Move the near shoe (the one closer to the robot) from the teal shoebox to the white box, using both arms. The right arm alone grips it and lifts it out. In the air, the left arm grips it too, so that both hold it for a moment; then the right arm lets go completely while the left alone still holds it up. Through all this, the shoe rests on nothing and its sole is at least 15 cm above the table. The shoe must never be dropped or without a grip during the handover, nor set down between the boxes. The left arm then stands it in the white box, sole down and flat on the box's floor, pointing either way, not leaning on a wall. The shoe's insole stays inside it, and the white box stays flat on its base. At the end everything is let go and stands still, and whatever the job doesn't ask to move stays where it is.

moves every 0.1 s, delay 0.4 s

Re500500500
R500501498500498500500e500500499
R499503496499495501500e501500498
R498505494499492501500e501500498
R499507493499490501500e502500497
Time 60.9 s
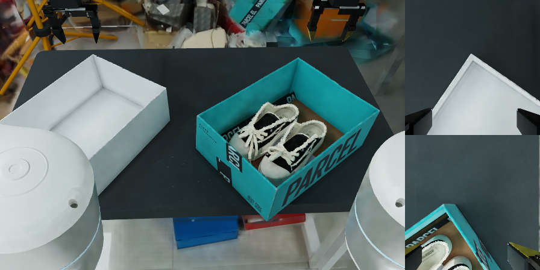C551 R589638454497600500600503505085e643566341 L418640450501600501600499503085e372567333

R498508491499488501500e502499495
R498510489498486502500e503499495
R498511486498484502500e503499494
R498512485498484503500e504499493
R497513484498482503500e504499492
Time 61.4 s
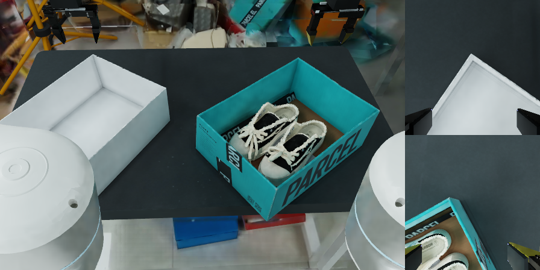C551 R588641452496600498598505522085e644566340 L418640450501600501600499503085e372567333

R498514483498480503500e504499492
R497514481498479504500e504499491
R497515480499479505500e504498491
R497516479499479505500e504498490
R497516477498478505500e504499491
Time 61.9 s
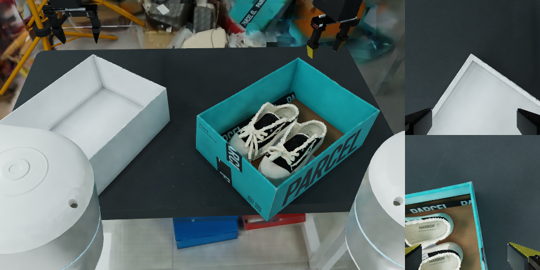C551 R586646445491599493584511554085e645566337 L418640450501600501600499503085e372567333

R495515477498477506500e504499492
R495515478499477507500e504499491
R496515477500477507500e504498490
R496515475500477507500e504498489
R496514475500478508500e504498490
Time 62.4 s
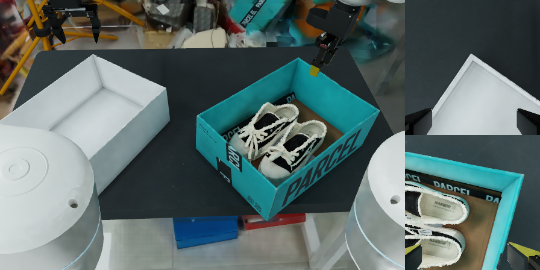C551 R583652435485598486552520583085e647565333 L418640450501600501600499503085e372567333

R495514476500478509500e504499490
R496514476500479509500e503499491
R496513476501480508500e503498491
R496512477501481508500e503498491
R495510477501481509500e503499491
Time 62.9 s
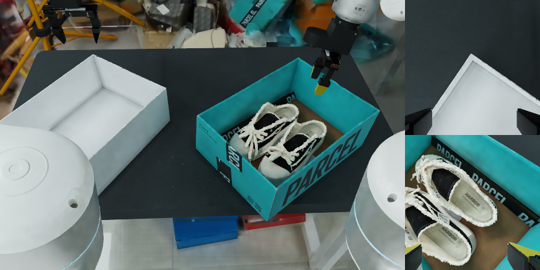C551 R580658424478595480507522597085e649565329 L418640450501600501600499503085e372567333

R495510479501482509500e503499491
R496509480502484509500e503498491
R496508481502486508500e502498491
R497507481502487507500e502498492
R496506484502488507500e502499493
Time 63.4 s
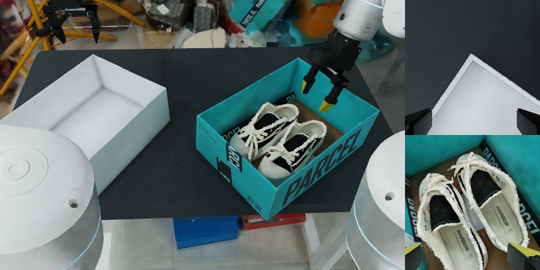C551 R577663414471592473466517593085e650564325 L418640450501600501600499503085e372567333

R497506485501489507500e502499494
R497505487501491506500e501499495
R498504490501493505500e501499495
R498503491501494504500e501499496
R499503494501496503500e501499496
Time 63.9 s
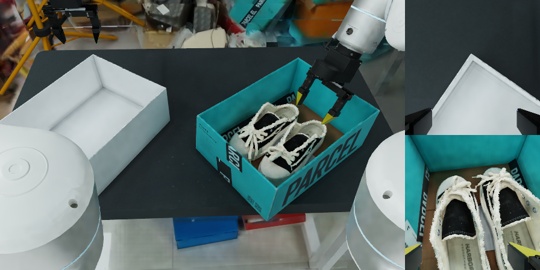C551 R575666407466589469444507583085e651564322 L418640450501600501600499503085e372567333

R500502496e501499497
R501501498e500499498
hold
hold
hold
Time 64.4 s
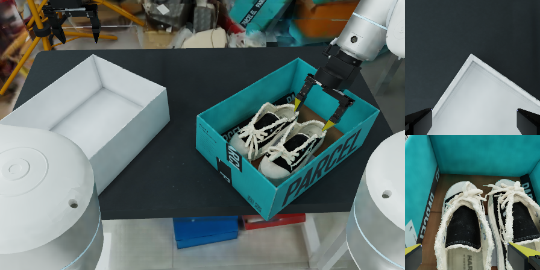C551 R574668403462587467434500576085e652564320 L418640450501600501600499503085e372567333

hold
R500516500e500507504
R500546501e501520513
R500556498e500524516
R501534494e500514510
R502510498
R501501502
R500501502
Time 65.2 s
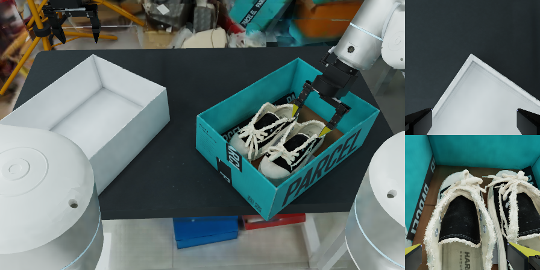C551 R574678404462587468435499576085e652567322 L418640450501600501600499503085e372567333

hold
hold
hold
hold
R500500500500500500460
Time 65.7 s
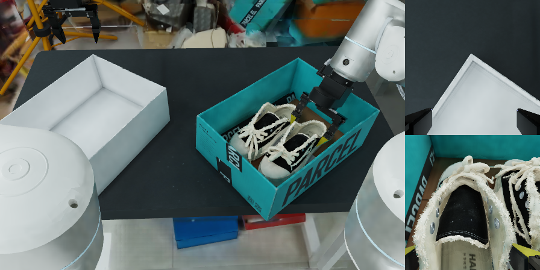C551 R574683403462586467435500576085e652570324 L418640450501600501600499503085e372567333

R500500500500500500460
R500500500500500500460
R500500500500500500460
R500500500500500500460
R500500500500500500460
R500493500
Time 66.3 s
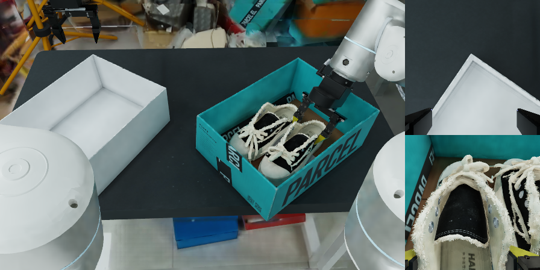C551 R574683403462587467434500576069e652570324 L418640450501600501600499503085e372567333

R500486500
R500472500
R499462501
R499452502
R498447501
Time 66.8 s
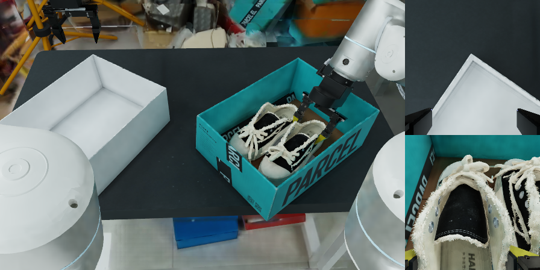C551 R575682403463587467434501575069e651568323 L418640450501600501600499503085e372567333

R498445502
R498445502
R495446503501501500490
R491447503502503500490
R484455503502504500490
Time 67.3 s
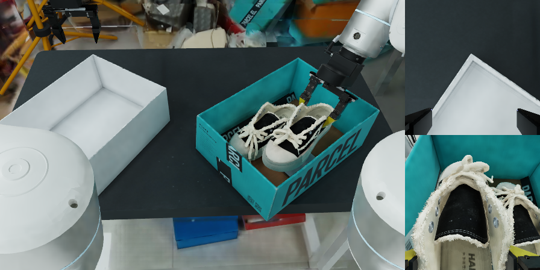C551 R575660403463586466434501575069e650557319 L418640450501600501600499503085e372567333

R480463503501505500490
R482474501500504501490
R487481500
R494490500
R498495500
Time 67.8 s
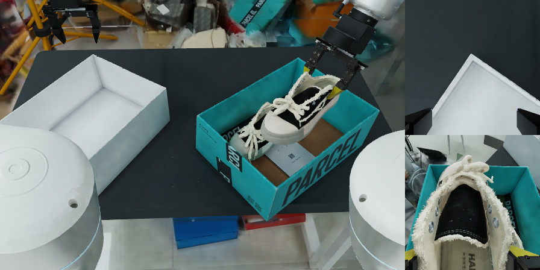C551 R570637404461587470440501580069e648548314 L418640450501600501600499503085e372567333

R499498499
R499498499
R499498499
R499498499
hold
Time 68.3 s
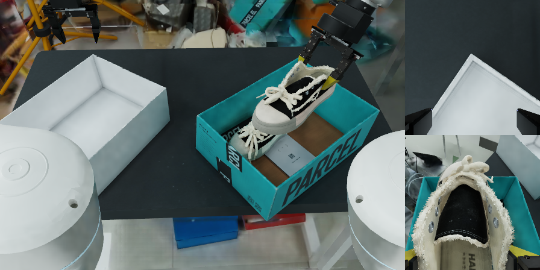C551 R567633405460587470441500581069e647546314 L418640450501600501600499503085e371567333

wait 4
L504501499501502499500e499501498
L514502497505508498500e495505492
L529505492509515496500e490510483
L546506483512521494500e486515475
L561505473515526492500e484519468
L573499462518529491500e483522463
L582493449520530489500e483524459
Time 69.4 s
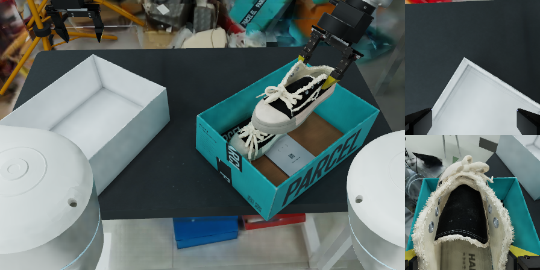C551 R566633404460587470441500581069e647546314 L423640450505600509600496492085e369570329

L586485439521530488500e485525457
L584478431520527488500e488525459
L578472430518524488500e491523463
L566470434516520489500e494520468
L549475446512514491500e496515474
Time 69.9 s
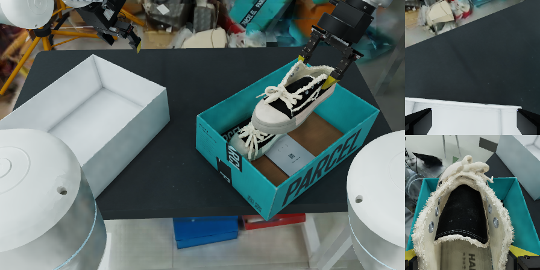C551 R566633404460587470441500581069e647546314 L459635435533588535581493442085e363580314

L530484464507508495500e498510483
L513494483503503498500e499504492
L503498495
L500501498
hold
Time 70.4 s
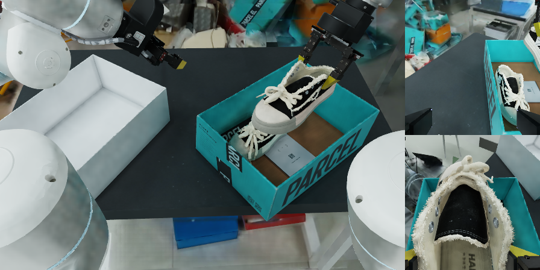C551 R566633404460587470441500581069e647546314 L488622409557570542560500420085e360588300

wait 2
R493501504e499501506
R472502514500501499490e495504525
R444503525500500498490e488509549
R416504530501497498490e479514569
R397502529501496500490e470518579
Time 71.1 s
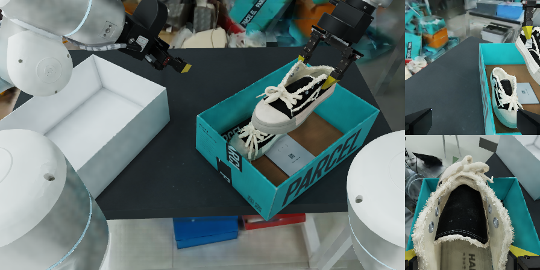C551 R566633405460587470441500581069e645547319 L488621408558569543559500419085e359589299

R388499521501496502490e463520578
R393497513501497502490e460520569
R410496505500497502490e464518554
R440496501500498502490e475512534
R474498502e489505514
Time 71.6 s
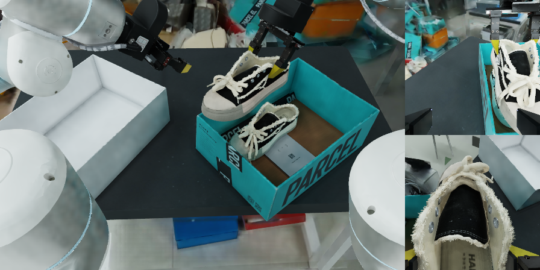C551 R527634417461587471443502582069e636552342 L488621408558569543559500419085e359589299

R494499503
R500500504
R500500503
R499500502
R499500502
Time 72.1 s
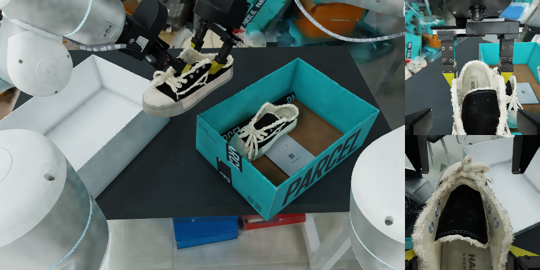C551 R502632417460586470441501581069e625557360 L488621408558569543559500419085e359589299

R499500502
R499500502
R499500502
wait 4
L506508504e501504510
L518524510499500499500e504510527
L522529511e505512532
L513520505e504506520
L504507502
L500501502
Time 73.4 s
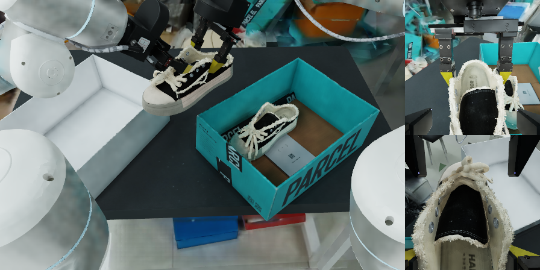C551 R501632418460587470441501581069e625557360 L491625410558568544560500420085e360590301

L499500502
L499500502
L499500502
L499500502
L499500502
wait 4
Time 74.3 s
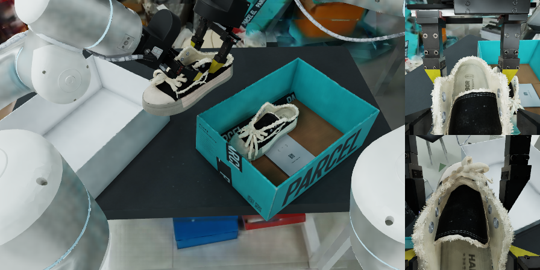C551 R501632418460587470441501581069e625557360 L495630411559569542559499419085e361593307

L500500500500500500460
L500500500500500500460
L500500500500500500460
L500500500500500500460
L500501500500500500460
L500501500500500500460
hold
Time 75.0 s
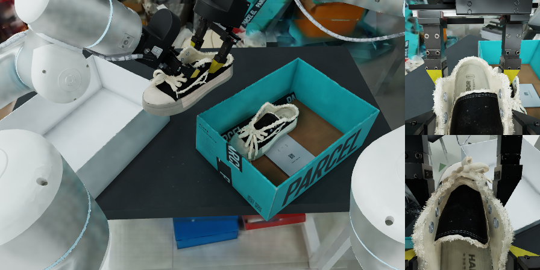C551 R501632418460587470441501581069e625557360 L495629411559569542559499419065e361592307

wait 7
R501500500500500501516
R501500500500500501516
R501499500500500500513
R502500500 L500497500
R505493502 L500497500
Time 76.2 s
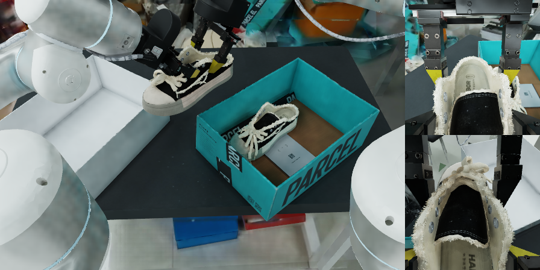C551 R501632418460586470441501581070e625557360 L495630411559569542559499419065e361593307

R509486504 L500498500
R515472511 L500498500
R520462515 L500498500
R521457519 L500498500
R521457519 L500498500
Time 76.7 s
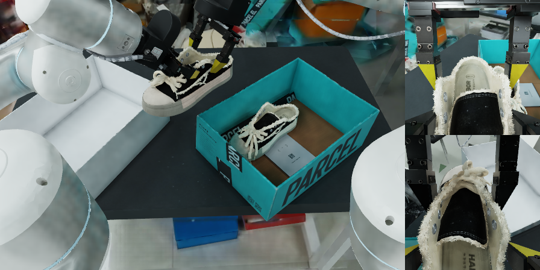C551 R502629419460586470441501581083e625556359 L494630411559569542559499419065e361593307

R516468515
R512478512
R507491505
R504497502
R502501499
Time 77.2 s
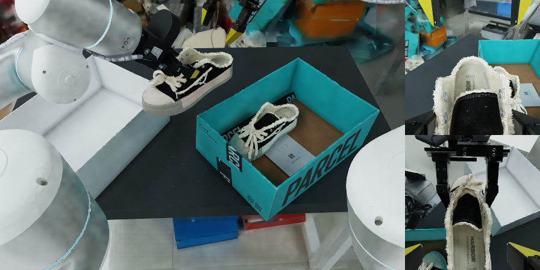C551 R511611425459586470441500581083e626551356 L494630411559569542559499419065e361593307

R502501499
R502501499
R502501499
R502501499
R502501499
R501501499
R501501500
hold
L491501503500499500490e499499494
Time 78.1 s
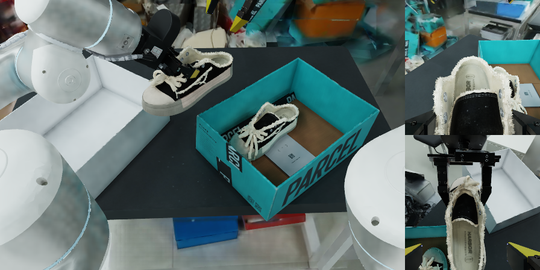C551 R512608426459586470442500581083e626550355 L494630411559569542559499419065e361593306

L465505510500495500490e496499475
L430512518499490500490e494499450
L397518521498485500490e496499429
L376521516498481500490e501498416
L370522505499479500490e508497413
L377521494499480500490e513496420
L399519487499484500490e515496435
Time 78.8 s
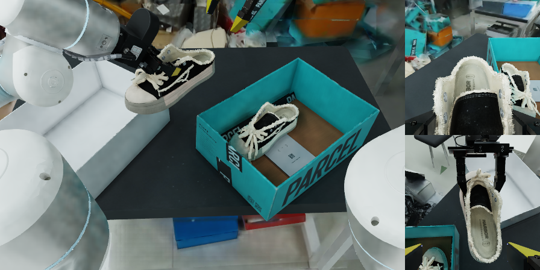C551 R512608426459586470441500581083e626550355 L473632416555569547565500424065e360592291

L434513488499489501490e512497458
L470508493499494500490e506499481
L492503497
L499502499
hold
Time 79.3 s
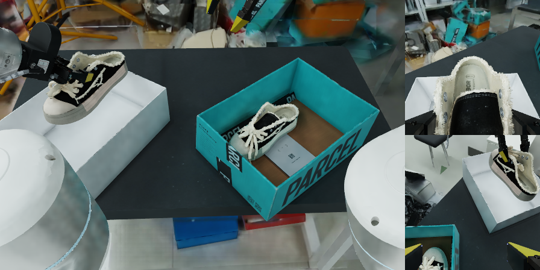C551 R513608426459586470441500581083e626550355 L422639414540569560583500445065e364591260

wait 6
L498511502e499503503
L496538505e497512510
L496572505499500498490e496524517
L500596499497500498490e496530521
L504597491496500500490e497527520
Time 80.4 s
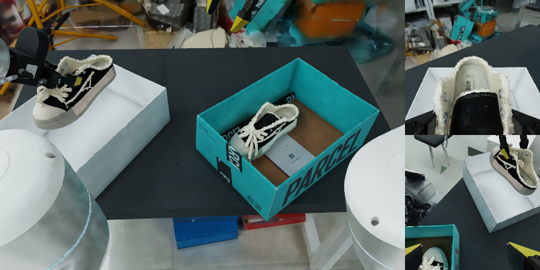C551 R513608426459586470441500581083e626550355 L420640414539569561584500446065e365593258

L507571489497501501490e499518515
L504535493e499508507
L501511498
hold
hold
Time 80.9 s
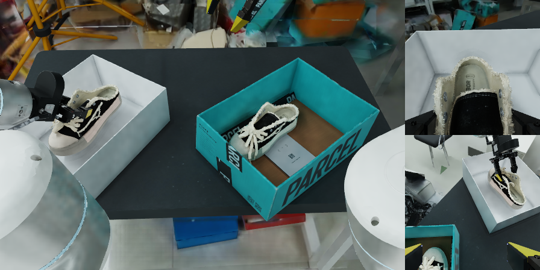C551 R513608426459586470441500581083e626550355 L419673415539568562584501446065e363601264

hold
L500503500
L500505500
L500506500
L500506500
L500504499499500500520
L500502499499500500520
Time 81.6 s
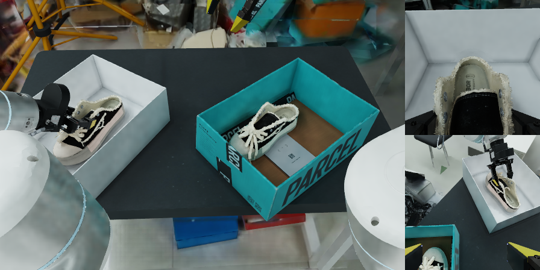C551 R513608426459586470441500581083e626550355 L420679414540569561584500445065e363603266

L500500499500500500516
hold
L499493497
L499486496
L497472493
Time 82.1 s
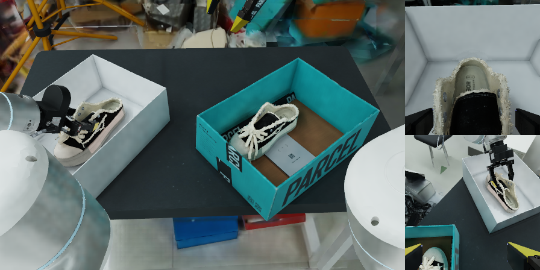C551 R513608426459586470441500581083e626550355 L420680414539569561584500445084e363603265

L496462491
L494452489
L494448488
L495451489
L496456490
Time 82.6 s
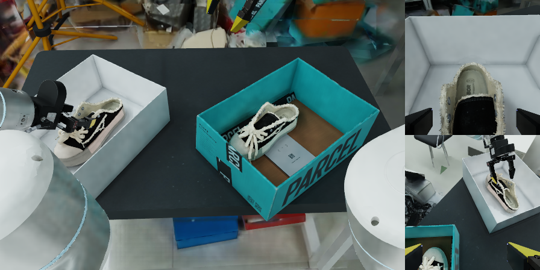C551 R513608426459586470441500581083e626550355 L418671412539569560584500446084e364597262

L498469492
L498478495
L500490497e502489497
L500496498e501492500
L502502497
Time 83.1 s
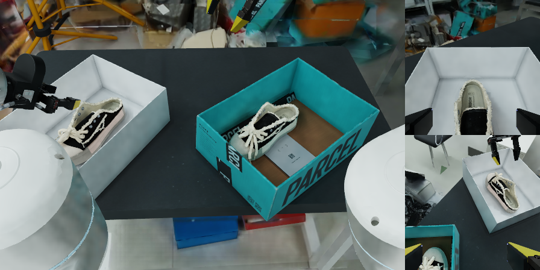C551 R513608426459586470441500581083e626550355 L415649407539569561584500446084e366584253

L503503498
L502501499
L502501499
L501501499
L501501499
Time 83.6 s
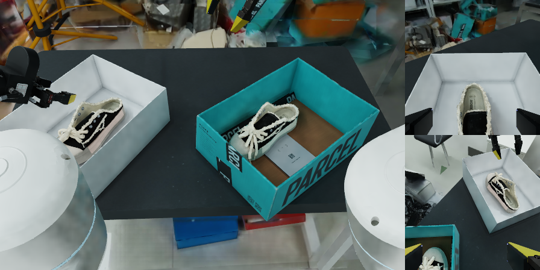C551 R513608426459586470441500581083e626550355 L415647407539569561584500446084e367580252

L501501499
L501501499
L501501499
hold
hold
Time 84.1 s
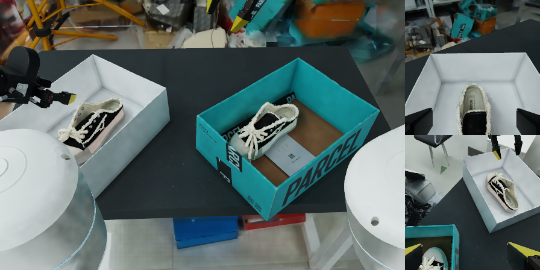C551 R513608426459586470441500581083e626550355 L415647407539569561584500446084e367580252

hold
hold
hold
hold
hold
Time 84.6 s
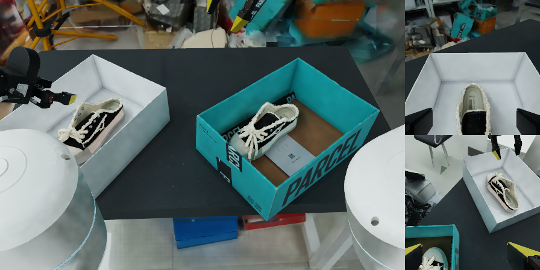C551 R513608426459586470441500581083e626550355 L415647407539569561584500445084e367580252

hold
hold
hold
hold
hold
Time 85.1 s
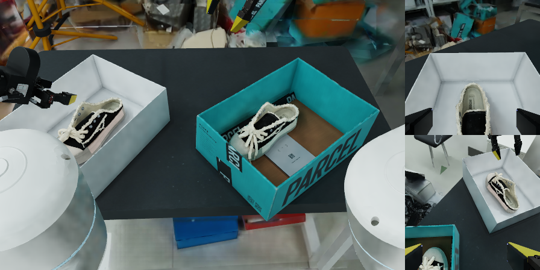C551 R513608426459586470441500581083e626550355 L415647407539569561584500445084e367580252

done
